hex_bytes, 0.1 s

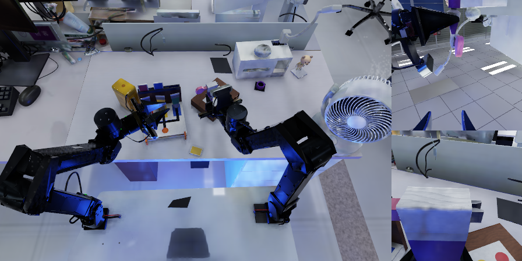R 65 691 530, -41 12 91, 91 1 41, 32. L -97 627 430, 85 -1 53, -53 -3 85, 24. Camera 832, 1 88 48, 100 -1 0

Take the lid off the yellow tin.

7EE8648197FB7D0803B577FF7FB80E800800800B8C
